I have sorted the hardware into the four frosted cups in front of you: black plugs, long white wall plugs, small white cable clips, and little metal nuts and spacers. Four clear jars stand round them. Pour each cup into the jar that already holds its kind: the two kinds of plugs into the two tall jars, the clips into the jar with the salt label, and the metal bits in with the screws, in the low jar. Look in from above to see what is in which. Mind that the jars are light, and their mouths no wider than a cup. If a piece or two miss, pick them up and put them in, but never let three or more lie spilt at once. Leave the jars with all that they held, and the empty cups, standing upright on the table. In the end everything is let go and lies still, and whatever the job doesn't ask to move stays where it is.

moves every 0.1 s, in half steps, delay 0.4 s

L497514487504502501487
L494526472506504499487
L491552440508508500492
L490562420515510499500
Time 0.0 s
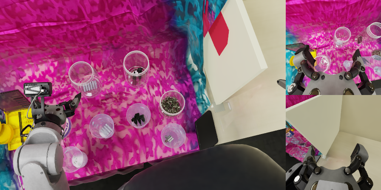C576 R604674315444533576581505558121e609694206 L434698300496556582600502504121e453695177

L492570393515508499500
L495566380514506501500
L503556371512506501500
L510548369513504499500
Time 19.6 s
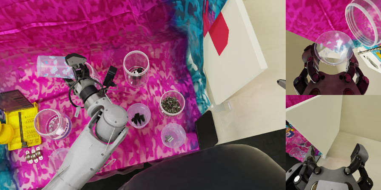C576 R604674315444533576581505558121e609694206 L439698324440517578463581454086e434687208

L511508461518496447490e523518437
L511518461519496445490e525516434
L513526460519496445490
L513530462518496447490
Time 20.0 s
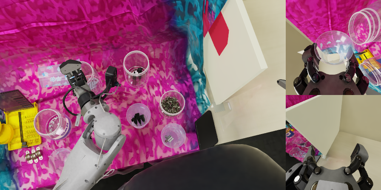C576 R604674315444533576581505558121e609694206 L442697317447527580498594467086e436690199

L515534462519496445490
L513540462516496446490
L514544464516494446490
L514548466516492446490
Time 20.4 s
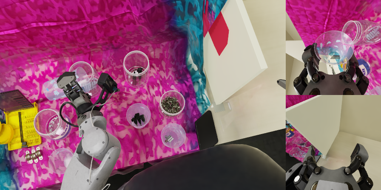C576 R604674315444533576581505558121e609694206 L445700310458534584536591481086e439693187

L516550467516494446490
L514554466516492446490
L512560466515490446490
L512566464515490446490
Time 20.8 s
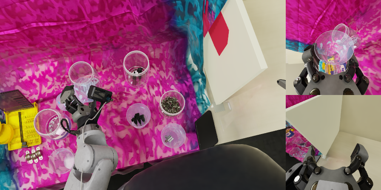C576 R604674315444533576581505558121e609694206 L448707304470537588570571494086e444693174

L509568461514488448490
L505572462510488455490
L502572466509490461490
L499560477505494477490
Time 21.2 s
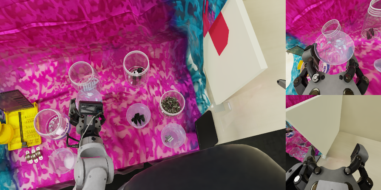C576 R604674315444533576581505558121e609694206 L452717298481535592593536505086e450691163

L495550485500496490490
L497530495
L499522498
L498508501500498498523
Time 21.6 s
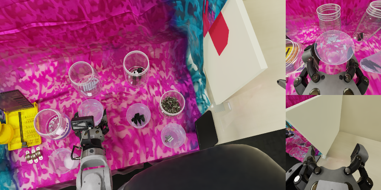C576 R604674315444533576581505558121e609694206 L454730291486532594599505513086e456690156

L498504500500498498523
L498500500500500500516
hold
hold
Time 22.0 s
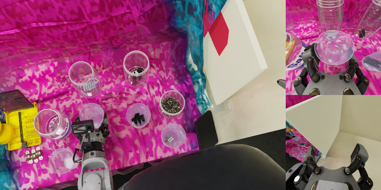C576 R604674315444533576581505558121e609694206 L454737290486532594599502514089e458690157

hold
hold
hold
hold
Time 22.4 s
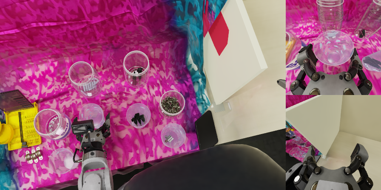C576 R604674315444533576581505558121e609694206 L453737290486532594599502515107e458690156

hold
L504484491
L506468483
L511446478500502502500
L516434475497504503500
L531424482497512505500
L540422489496520507500
L553438494501532504500
L561460495504540501500
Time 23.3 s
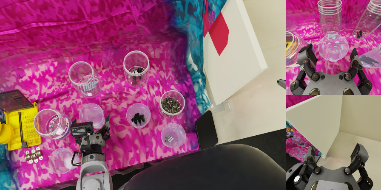C576 R604674315444533576581505558121e609694206 L455729287486533593599503513107e457687152

L571488494502546499500
L579496498505552497500
L577508497505550495500
L572516498503546495500
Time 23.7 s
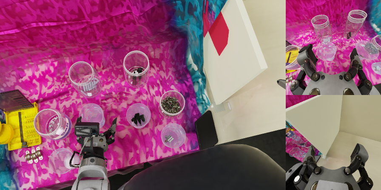C576 R604674315444533576581505558121e609694206 L465715284503534594600507495107e450684148

L563520496501540494500
L549518499503532497500
L535516500501522496500
L527510500501516496500
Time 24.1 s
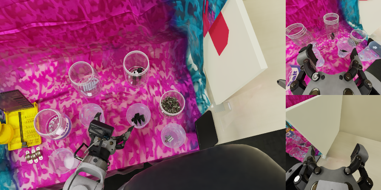C576 R604674315444533576581505558121e609694206 L481715283538531587591504459107e440683152

L513504499500508498500
L504502501
hold
hold
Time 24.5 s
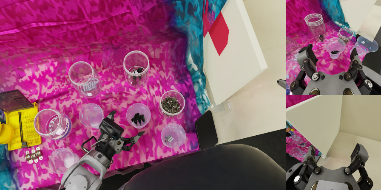C576 R604674315444533576581505558121e609694206 L491719282557528577580502440107e435685158

L506520508
L512538517
L522556528
L527568535
L522558530
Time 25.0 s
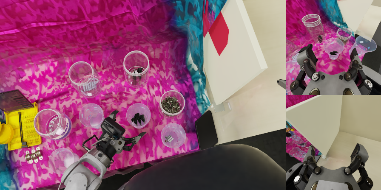C576 R604674315444533576581505558121e609694206 L492720282559528576579501439107e435686160

L515540522
L510524517502500500491
L507518512502500500491
L504508507500500500470
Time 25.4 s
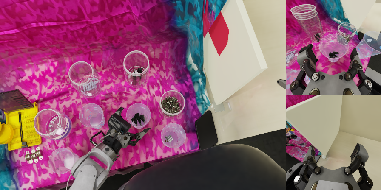C576 R604674315444533576581505558121e609694206 L496731288559528576579501438107e439690166

L503502503500500500475
L501498502500500500485
L501498502500500500489
L502498500500500500489
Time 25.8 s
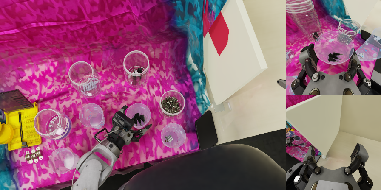C576 R604674315444533576581505558121e609694206 L498737290559528576579502438095e441692170

L502498500500500498489
hold
hold
hold
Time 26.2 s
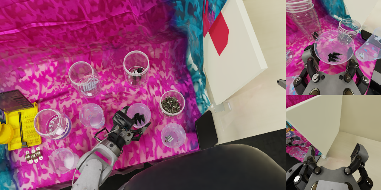C576 R604674315444533576581505558121e609694206 L498737290559529576578502438087e442692171

hold
L500476500
L500454500
L490424516506500512490
L483408531507500522490
L472404557515502534490
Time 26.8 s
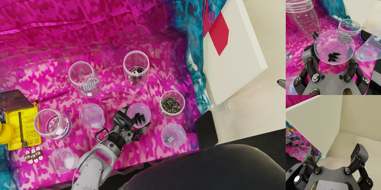C576 R604674315444533576581505558121e609694206 L498736290559528575578501438087e441692170

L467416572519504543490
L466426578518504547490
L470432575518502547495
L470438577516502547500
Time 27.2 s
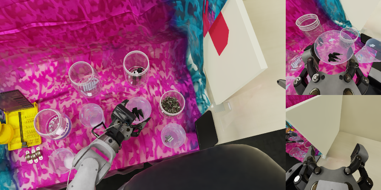C576 R604674315444533576581505558121e609694206 L497722295556533576577512437087e439691172

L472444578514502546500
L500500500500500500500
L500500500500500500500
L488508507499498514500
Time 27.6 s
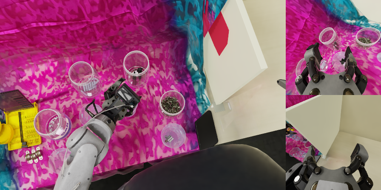C576 R604674315444533576581505558121e609694206 L490708310545542579566544439075e435691184

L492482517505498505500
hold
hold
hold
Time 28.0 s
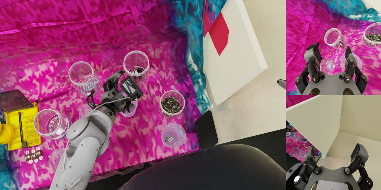C576 R604674315444533576581505558121e609694206 L488705315541545580560553440075e434691191

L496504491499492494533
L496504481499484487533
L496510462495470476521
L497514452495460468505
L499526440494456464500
